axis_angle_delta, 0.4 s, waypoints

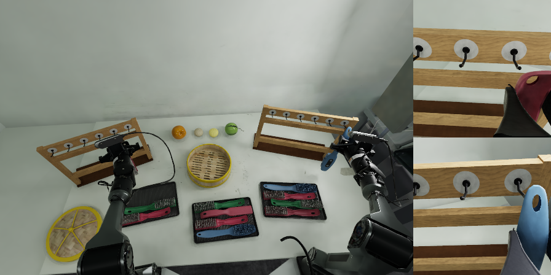R 401 -494 262, 91 -26 -32, -28 -96 -3, 28. L 435 410 278, 86 39 -32, 40 -91 -2, 28. Camera -71 74 926, 62 -2 -79, -6 -100 -2

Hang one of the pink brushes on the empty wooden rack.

right position: 0.5 -0.1 -0.3; rotation: -0.15 0.55 0.82 0.5; gripper: 1.2
left position: 1.0 0.9 -0.4; rotation: -0.20 -0.76 0.62 0.4; gripper: 1.1
